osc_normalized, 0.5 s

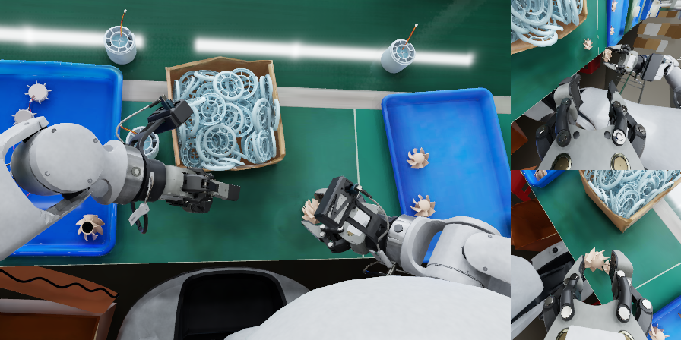R 228 -61 116, 35 62 -70, 84 -54 -6, 44. L 252 100 174, -7 -84 -54, -5 -54 84, 45. Camera 152 181 863, 19 -19 -96, -3 -98 19

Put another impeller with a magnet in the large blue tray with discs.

[0.093, 0.181, 0.237, 0.180, -0.152, 0.466, 1.00, 0.000, 0.000, 0.000, 0.000, 0.000, 0.000, 0.24]
